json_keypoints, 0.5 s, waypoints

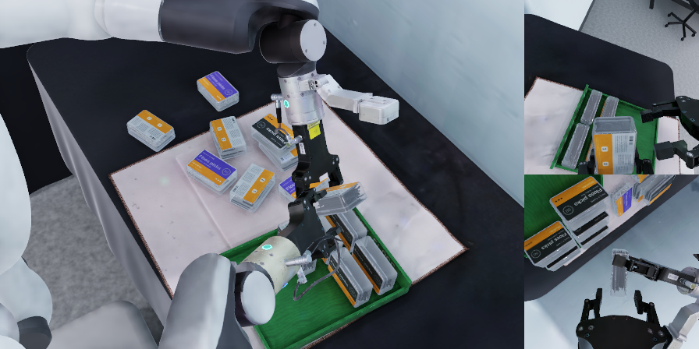R 459 -161 201, 79 44 -43, -5 74 67, 52. L 494 -108 150, -6 -56 -83, -92 -29 26, 57. Camera 141 -550 932, 30 54 -79, 88 -48 0
{"right": {"points": [364.5, -213.4, 252.4, 460.9, -187.7, 176.7, 457.7, -134.3, 224.9]}, "left": {"points": [501.2, -40.9, 249.5, 458.5, -119.0, 160.3, 529.5, -97.0, 140.2]}}

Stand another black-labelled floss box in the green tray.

{"right": {"points": [395.1, -197.0, 235.8, 490.9, -166.0, 164.5, 488.8, -123.6, 203.2]}, "left": {"points": [501.6, -41.0, 249.6, 477.9, -113.2, 155.0, 510.7, -103.0, 145.8]}}
